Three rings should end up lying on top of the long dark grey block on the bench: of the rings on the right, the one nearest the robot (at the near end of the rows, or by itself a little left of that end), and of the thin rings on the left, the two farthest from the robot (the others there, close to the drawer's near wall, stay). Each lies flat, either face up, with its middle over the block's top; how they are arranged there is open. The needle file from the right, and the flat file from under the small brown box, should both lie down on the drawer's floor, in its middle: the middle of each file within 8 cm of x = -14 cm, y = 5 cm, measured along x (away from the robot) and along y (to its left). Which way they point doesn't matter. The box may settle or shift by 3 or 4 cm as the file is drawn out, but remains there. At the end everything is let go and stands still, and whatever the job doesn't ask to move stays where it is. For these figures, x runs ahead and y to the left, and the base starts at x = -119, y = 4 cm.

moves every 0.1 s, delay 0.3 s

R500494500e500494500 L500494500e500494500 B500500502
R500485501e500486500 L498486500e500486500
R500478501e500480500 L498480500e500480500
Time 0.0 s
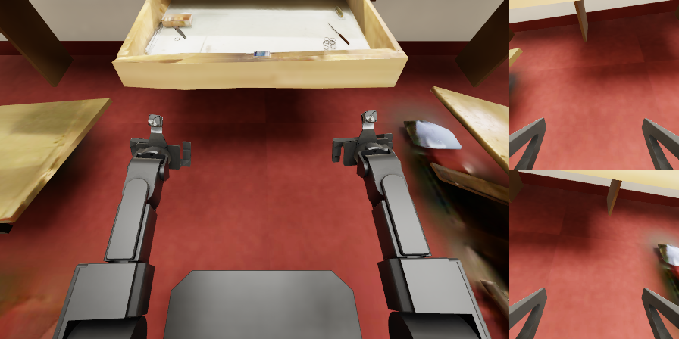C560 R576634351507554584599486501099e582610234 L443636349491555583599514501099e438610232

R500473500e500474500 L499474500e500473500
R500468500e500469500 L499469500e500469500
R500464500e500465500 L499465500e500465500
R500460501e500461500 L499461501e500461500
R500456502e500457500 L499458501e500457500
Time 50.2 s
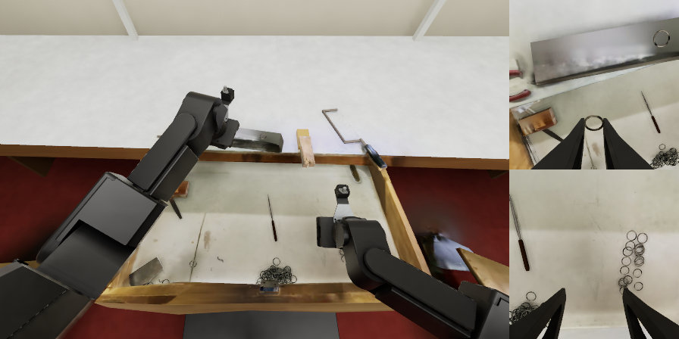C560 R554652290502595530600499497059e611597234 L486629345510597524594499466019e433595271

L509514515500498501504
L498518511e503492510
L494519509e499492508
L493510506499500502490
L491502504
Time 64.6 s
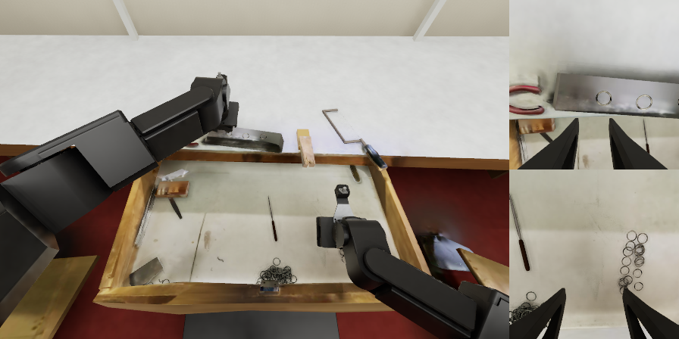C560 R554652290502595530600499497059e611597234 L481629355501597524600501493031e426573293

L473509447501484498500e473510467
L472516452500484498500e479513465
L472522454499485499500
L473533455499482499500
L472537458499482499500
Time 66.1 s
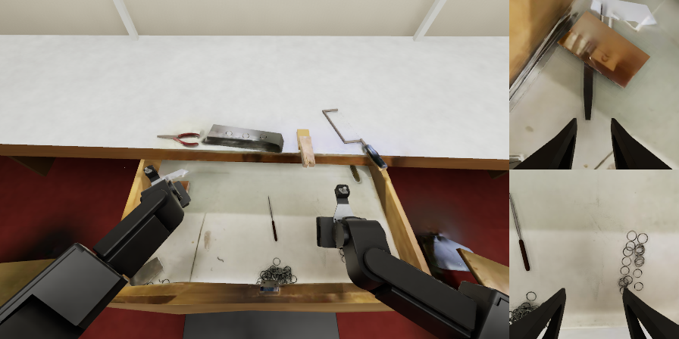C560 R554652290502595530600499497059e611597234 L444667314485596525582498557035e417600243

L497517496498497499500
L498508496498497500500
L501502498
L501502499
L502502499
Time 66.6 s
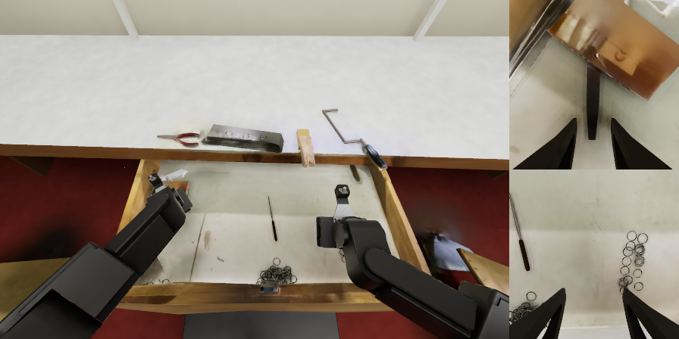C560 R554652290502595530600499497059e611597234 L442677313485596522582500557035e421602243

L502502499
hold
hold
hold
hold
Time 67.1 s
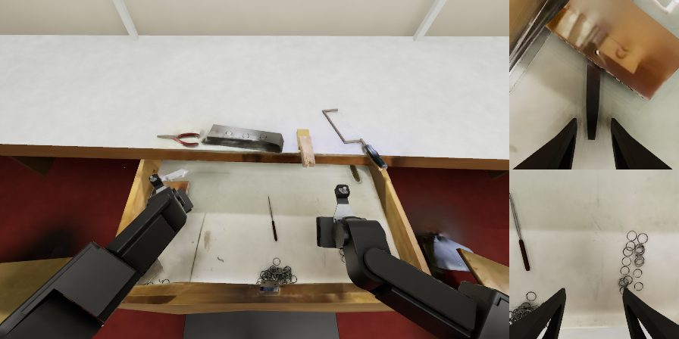C560 R554652290502595530600499497059e611597234 L443678313485597521581500558035e421603243

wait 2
L500501499
L500504497500498500500
L499506497
L501507497
L500507497
L499505497
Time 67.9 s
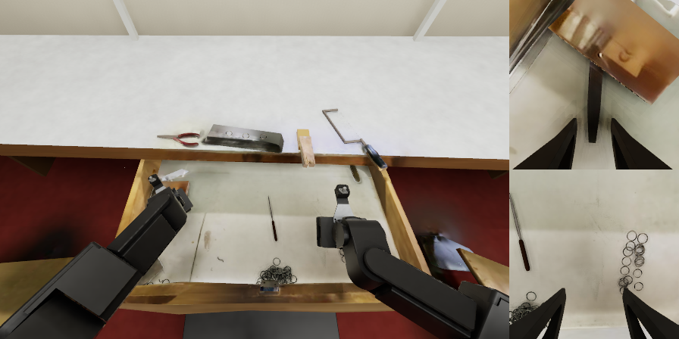C560 R554652290502595530600499497059e611597234 L442678313484596522580500560035e422603243

L501503498
L500502498
L501502498500501499465
L500502498500501500464
L501500497499501500478
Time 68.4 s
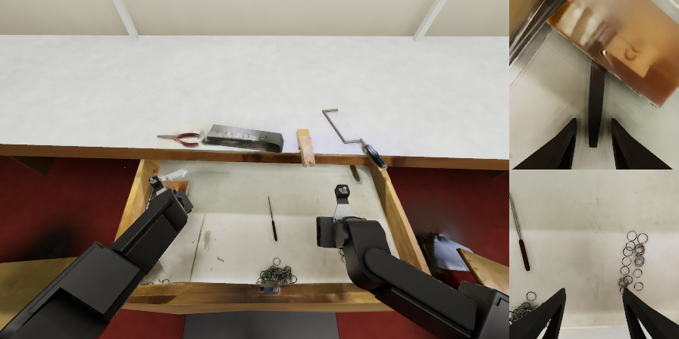C560 R554652290502595530600499497059e611597234 L442680313484596521580500560035e423603243

L500500496499500500489
L500500497500500500489
L501500497500501500489
L501500497
L501500497
L500500497
L500500498
hold
L501500498
L501500498
L501500498
L501500498
L500500498
L500500498
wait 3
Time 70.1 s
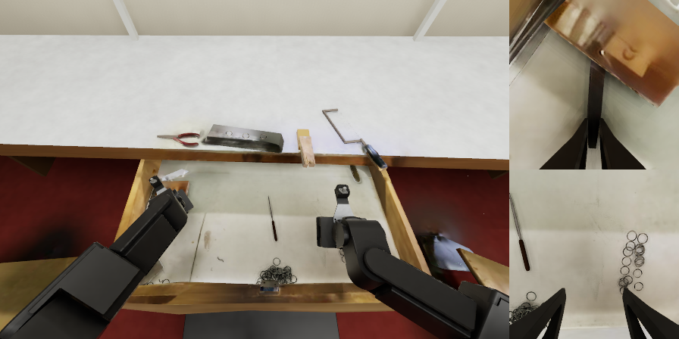C560 R554652290502595530600499497059e611597234 L442680313485596522580499560012e423604242

L504498492
L509496486
L515493484
L518490487500502500490
L528481493501504499490
L536475495501506499490
L550475497502511499490
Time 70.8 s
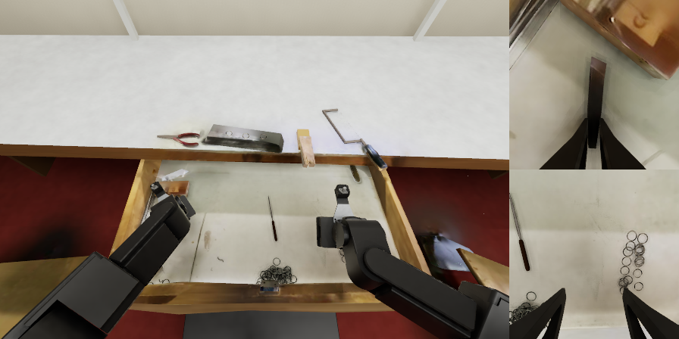C560 R554652290502595530600499497059e611597234 L445679307484597520580501560012e423604239

L559477499502514499490
L567485503502517498490
L570488512503519498490
L566491515503518499490e533505525
L563494513502518500490e535504524
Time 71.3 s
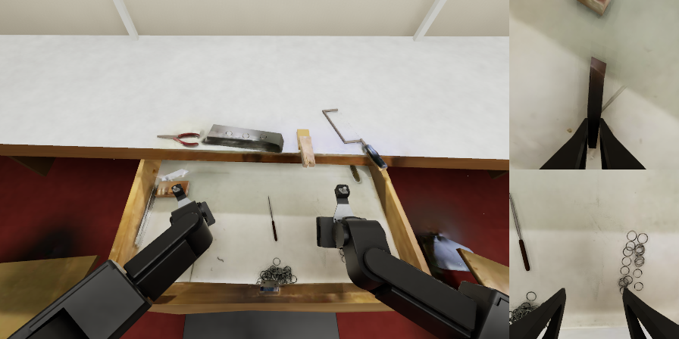C560 R554652290502595530600499497059e611597234 L464671300487597520588502548012e426605240

L554501506500515500490
L545502508502514501490
L529504510502508501490
L521505510502505502490
L516507509
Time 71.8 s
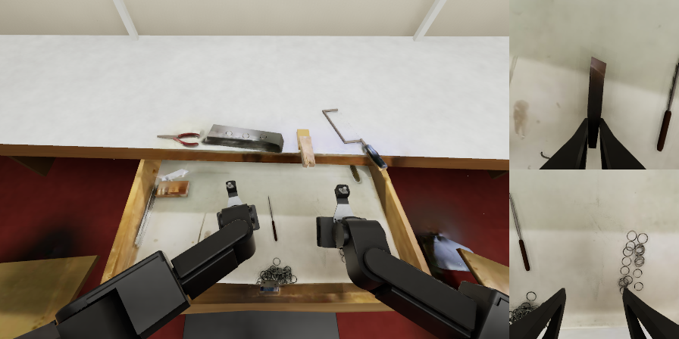C560 R554652290502595530600499497059e611597234 L495670301497597524598498519012e440608249

L515508509
L514509509
L513511507
L506508507
L500505507
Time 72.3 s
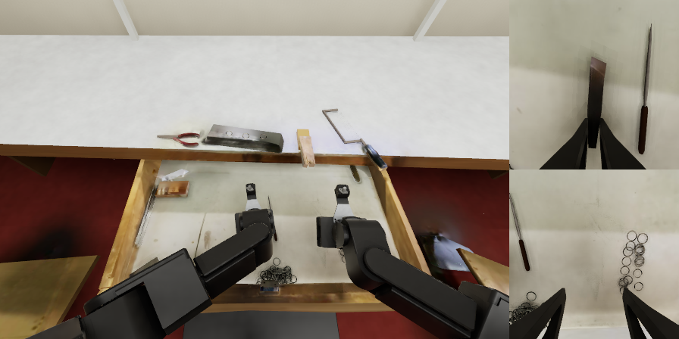C560 R554652290502595530600499497059e611597234 L505675301497597526599499512012e448609251

L497502507500498500514
L497500507500498500513
L499498507500499500511
L499498507
L499498506
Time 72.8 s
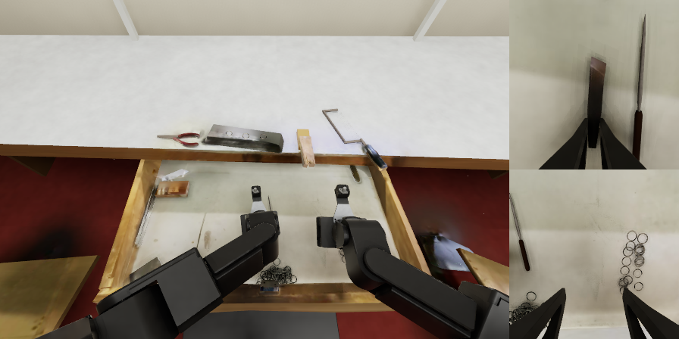C560 R554652290502595530600499497059e611597234 L507678301497597526599500512017e452609251

L500497506
L501496506
L501497505
L500498504
hold
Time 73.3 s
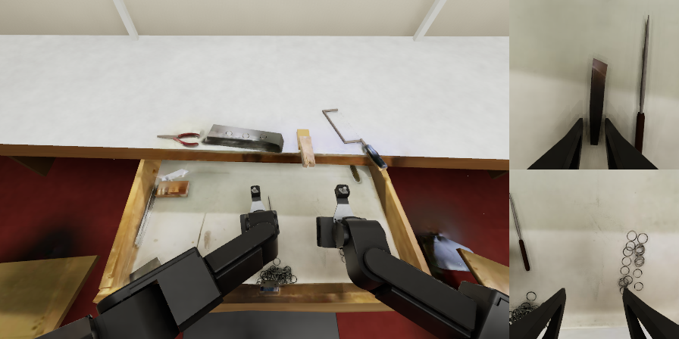C560 R554652290502595530600499497059e611597234 L507678301497597526599500512022e453609251

hold
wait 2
L499487498
L499476496
L494462492504504499517
L485458486505507500517
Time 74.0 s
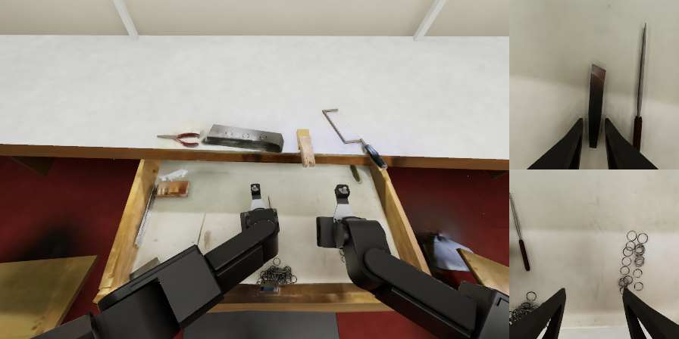C560 R554652290502595530600499497059e611597234 L507678302497597525599500513022e452609251

L475462478505510500530
L473467474505512499522
L477473475504510499513
L481479474502508499500
L492491478500505499500e484498485
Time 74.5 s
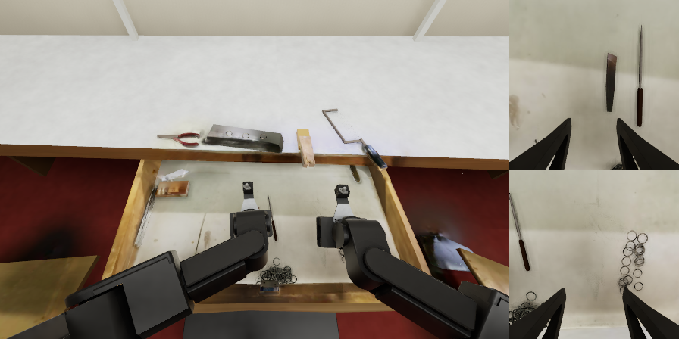C560 R554652290502595530600499497059e611597234 L500662297498596529600500506052e440607252

L500498483499503499500e495501486
L500503487
L500501492
L500501493
L500501492
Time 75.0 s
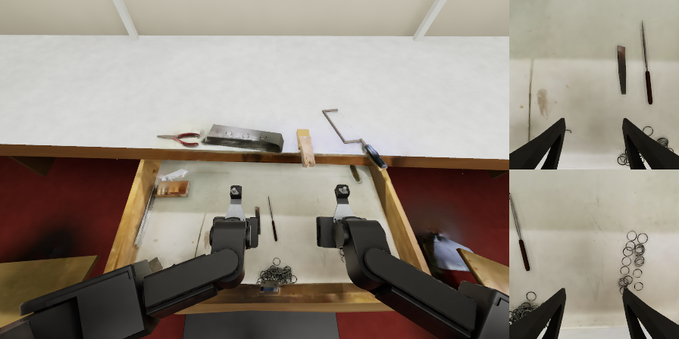C560 R554652290502595530600499497059e611597234 L493655292501595533600500497059e428604250

L500501493
L500500496
hold
hold
hold
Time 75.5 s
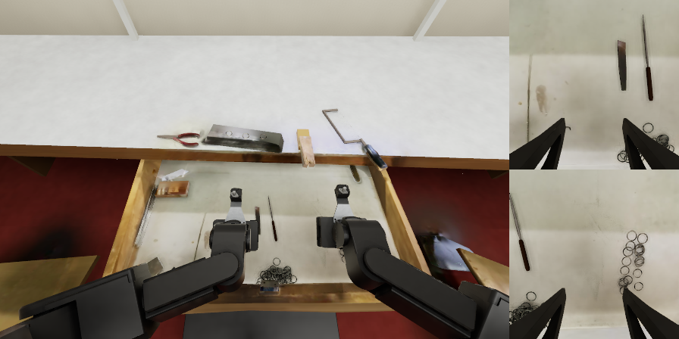C560 R554652290502595530600499497059e611597234 L494656290501595532600500497059e428604248

hold
hold
hold
hold
hold
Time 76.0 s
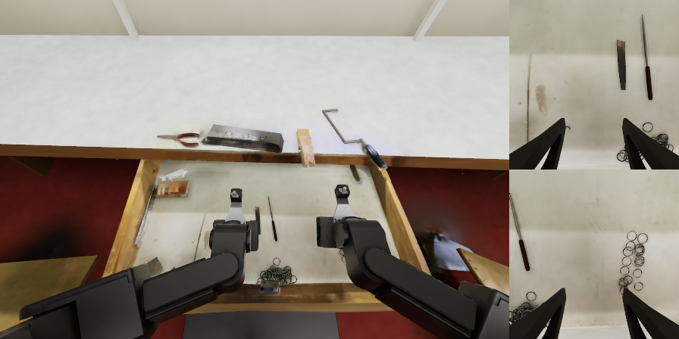C560 R554652290502595530600499497059e611597234 L494656290501595532600499497059e428604248

hold
hold
hold
hold
hold
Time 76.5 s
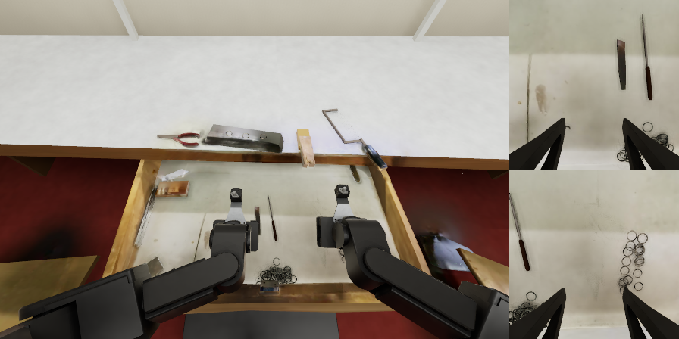C560 R554652290502595530600499497059e611597234 L494656290501595532600499497059e428604248

done
